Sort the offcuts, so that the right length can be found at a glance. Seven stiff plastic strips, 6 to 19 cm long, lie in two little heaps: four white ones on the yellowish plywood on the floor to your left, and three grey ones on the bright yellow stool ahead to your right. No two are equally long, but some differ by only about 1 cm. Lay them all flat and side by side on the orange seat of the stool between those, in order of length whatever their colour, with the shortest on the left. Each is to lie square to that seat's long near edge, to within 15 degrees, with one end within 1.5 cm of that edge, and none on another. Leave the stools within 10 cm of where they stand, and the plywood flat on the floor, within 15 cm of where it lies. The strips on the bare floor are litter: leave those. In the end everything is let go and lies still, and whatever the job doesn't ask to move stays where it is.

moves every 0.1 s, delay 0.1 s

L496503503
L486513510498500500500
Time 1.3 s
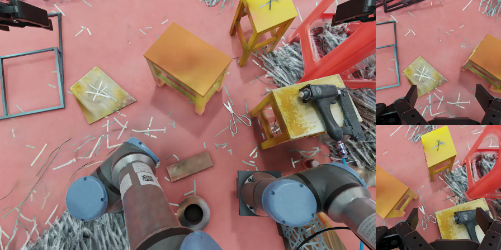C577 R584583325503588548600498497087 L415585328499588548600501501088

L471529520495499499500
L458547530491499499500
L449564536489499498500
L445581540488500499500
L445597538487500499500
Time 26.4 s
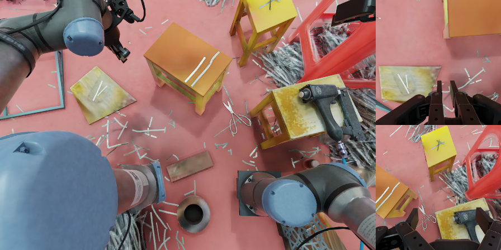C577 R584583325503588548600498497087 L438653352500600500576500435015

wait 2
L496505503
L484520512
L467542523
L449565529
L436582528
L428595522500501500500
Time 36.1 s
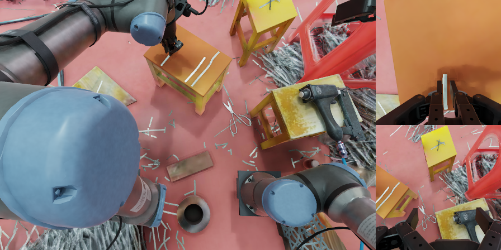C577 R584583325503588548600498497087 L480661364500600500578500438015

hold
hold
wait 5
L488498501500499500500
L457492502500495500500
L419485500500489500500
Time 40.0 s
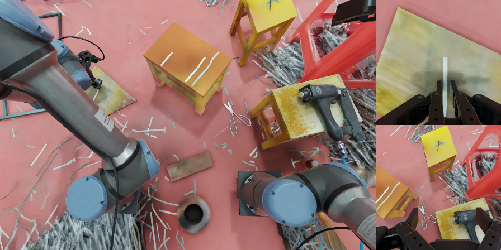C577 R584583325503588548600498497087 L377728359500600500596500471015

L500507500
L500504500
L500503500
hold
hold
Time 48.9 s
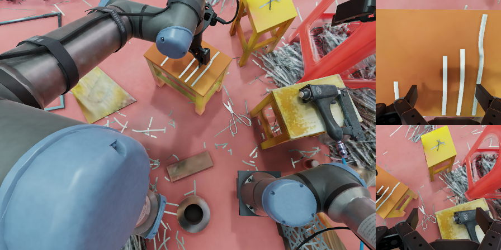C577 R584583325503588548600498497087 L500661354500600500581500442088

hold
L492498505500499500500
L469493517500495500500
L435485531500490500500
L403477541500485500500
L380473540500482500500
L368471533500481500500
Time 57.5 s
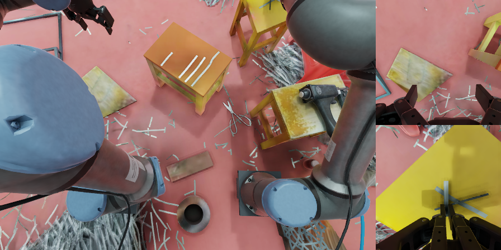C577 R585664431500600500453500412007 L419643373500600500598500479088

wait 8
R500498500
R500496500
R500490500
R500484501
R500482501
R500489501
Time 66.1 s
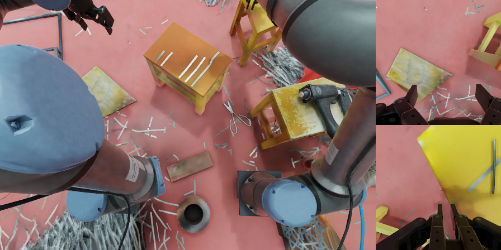C577 R566661414501600500597499477015 L419643373500600500598500479088

R555503507499495501500
R533503503500496501500
R515502501
R503502501
R501502500
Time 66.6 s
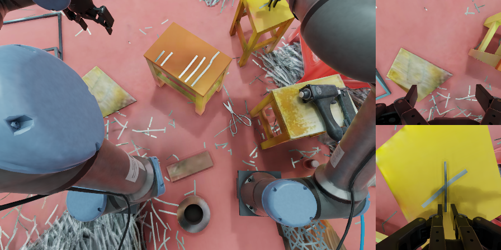C577 R584661417500600500599500484015 L419643373500600500598500479088

R500502500
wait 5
R500504500
R500507500
R500509500
R500507499
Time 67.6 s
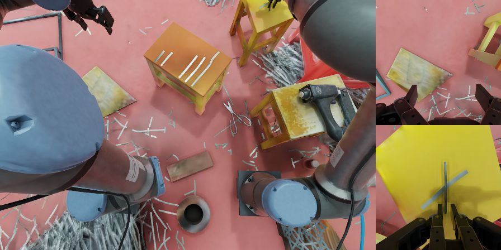C577 R584663417500600500599500484015 L419643373500600500598500479088

R500506499
R500506499
R500505500
R500504500
hold
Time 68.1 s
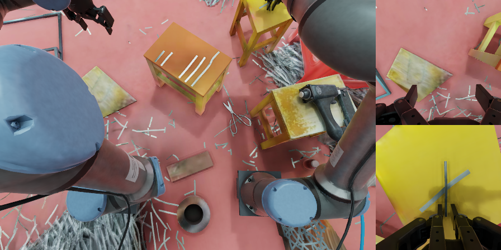C577 R584665416500600500599500484015 L419643373500600500598500479088

hold
R500500499500501500492
R500500499500501500492
R500500499500500500493
hold
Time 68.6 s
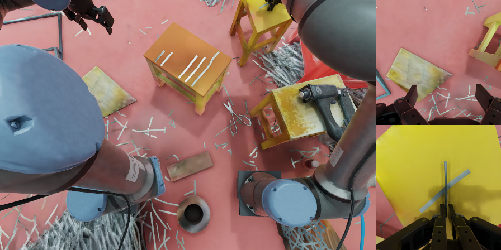C577 R584665416500600500598500483007 L419643373500600500598500479088

hold
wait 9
R500498500
R500496500
R500491500
R500486501
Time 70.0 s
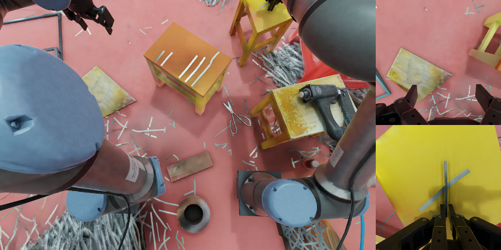C577 R584665416500600500599500483007 L419643373500600500598500479088

R500484501
R500490501
R500496501
hold
hold
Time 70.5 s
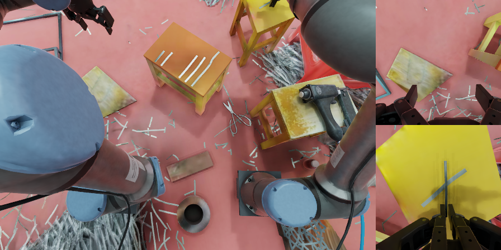C577 R584660416500600500599500483007 L419643373500600500598500479088

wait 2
R495500499500501500500
R482500496500502500500
R463500492500504500500
R444498487500506500500
R428498481500508499500
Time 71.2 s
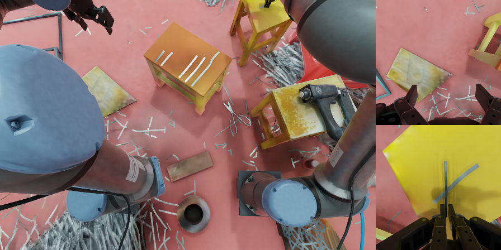C577 R576660415500600500598500480007 L419643373500600500598500479088

R416498473500509499500
R408498465500510500500
R404498456500511500500
R402499448500512500500
R404500441500512500500
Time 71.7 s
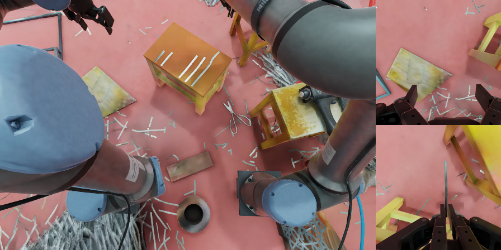C577 R537660402500600499594500466007 L419643373500600500598500479088

R409501436501512500500
R416501432501512500500
R425502430500512500500
R436502432500511500500
R446502435500510500500
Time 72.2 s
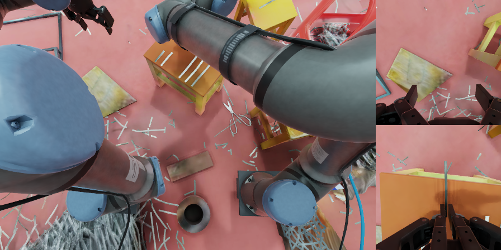C577 R497661373500600500586500449007 L419643373500600500598500479088

R457502442501509500500
R467502452500507500500
R477502464500505500500
R486501477500503500500
R495500489
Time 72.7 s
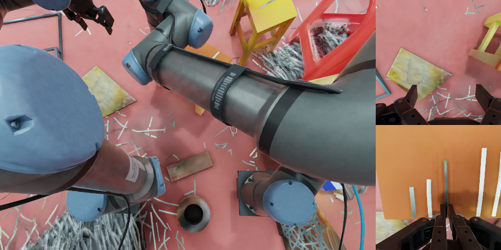C577 R480662351500600500579500439007 L419643373500600500598500479088

R499500497
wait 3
R501503500
R501506500
R500508500
R500508500
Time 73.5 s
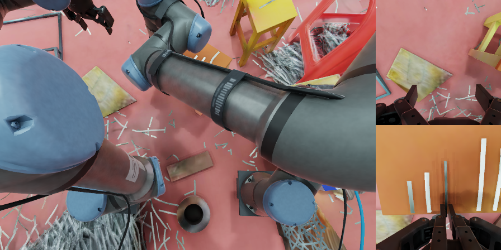C577 R479663350500600500579500439007 L419643373500600500598500479088

R500507500
R500506500
R501505500
R500503500
R501502500500500500508
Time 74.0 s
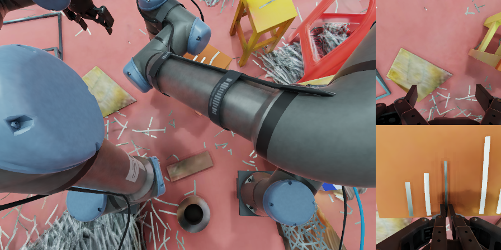C577 R479665350500600500579500439007 L419643373500600500598500479088

R500502500500500500508
R500499500500500500507
R500497500
R500491500
R500485501
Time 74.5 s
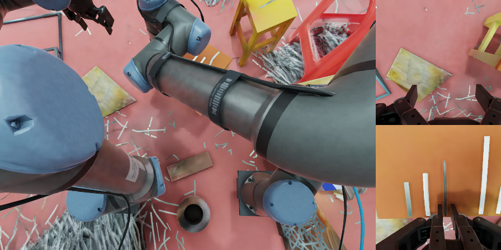C577 R479665350500600500579500439015 L419643373500600500598500479088

R500486501
R500492500
R500497500
R500498500
hold
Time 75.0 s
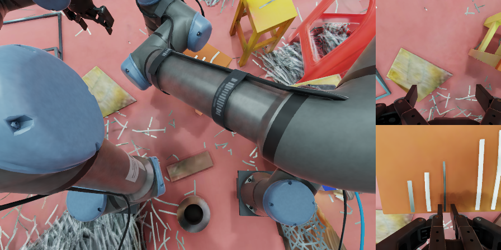C577 R479661350500600500579500438015 L419643373500600500598500479088

hold
R503499508500501500500
R515498530500503500500
R535497561500506500500
R559497589500509500500
R584498606500511500500
R608500613500513500500
R577502573500509500500
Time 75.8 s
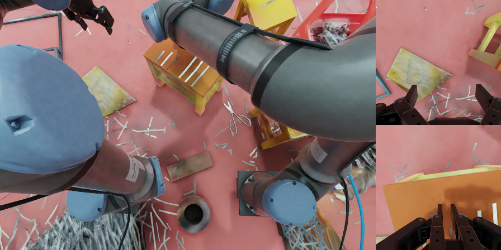C577 R503659382500600500571500430015 L419643373500600500598500479088

R589503568499509500500
R607504565499509500500
R597503559500508500500
R594505544500507500500
R595505536500507500500
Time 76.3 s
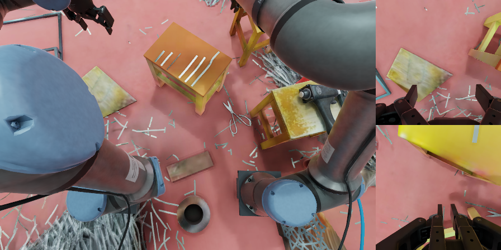C577 R546660411500600500561500420015 L419643373500600500598500479088

R615506540500509500500
R574506521499506500500
R533504508
R509502502
R500502500
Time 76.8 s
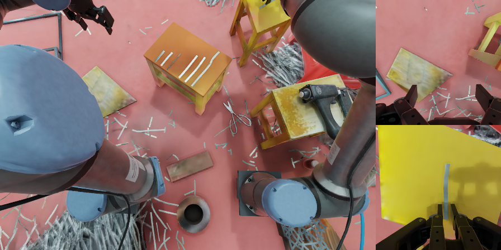C577 R579661421500600500553500415015 L419643373500600500598500479088

hold
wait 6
R500504500
R500507500
R500509499
R501507498
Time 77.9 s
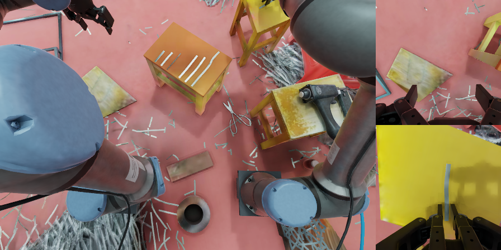C577 R579663422500600500553500415015 L419643373500600500598500479088

R501506499
R500506499
R500505499
R500503499
hold
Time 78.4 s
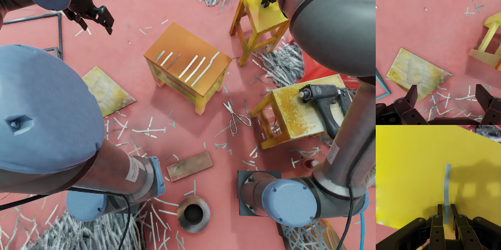C577 R579665421500600500553500415015 L419643373500600500598500479088

hold
R500501499500500500492
R500501499500500500492
R500501499500500500493
hold
hold
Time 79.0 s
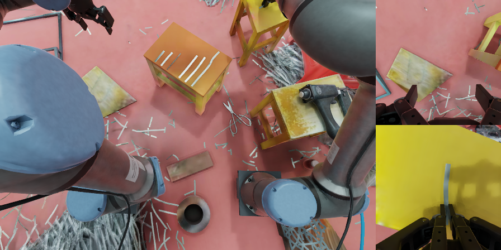C577 R579666421500600500553500415007 L419643373500600500598500479088

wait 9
R500498500
R500496500
R500490500
R500485500
R500482500
R500488500
R500494501
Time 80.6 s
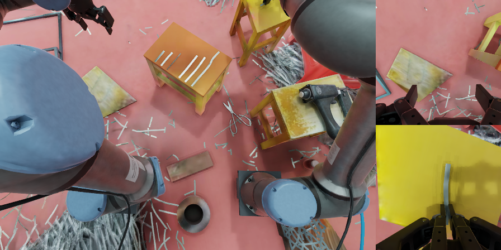C577 R579662421500600499553499415007 L419643373500600500598500479088

R500497501
R500497501
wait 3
R490498497501499500500
R461497488500496500500
R422497473500493500500
R388497454500490500500
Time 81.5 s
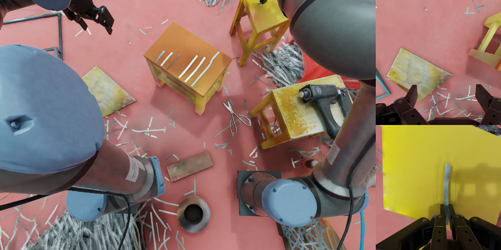C577 R571660419500600500556500417007 L419643373500600500598500479088

R369497433500488500500
R412498450500491500500
R412499438500490500500
R410502421500489500500
R419502428500490500500
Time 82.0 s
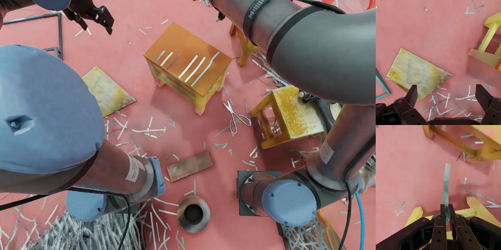C577 R525659396500600500568500427007 L419643373500600500598500479088

R433503426500491500500
R440505421500491500500
R431507396500488500500
R454506418501490500500
R475505447500494500500
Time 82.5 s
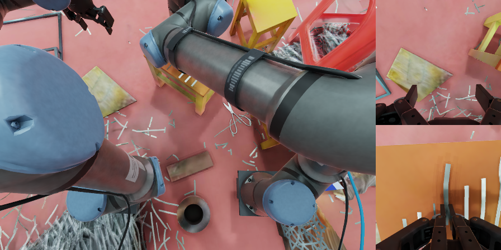C577 R492661358500600500579500439007 L419643373500600500598500479088

R489502476
R498501494
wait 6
R500504500
R500506500
R500509500
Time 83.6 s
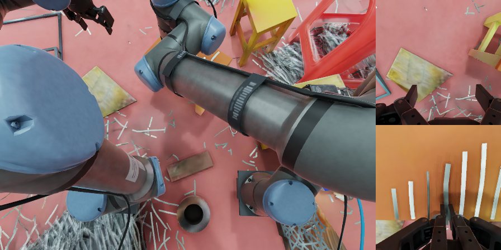C577 R487662348500600500581500442007 L419643373500600500598500479088

R500507500
R500507500
R500506500
R501505500
R501503500
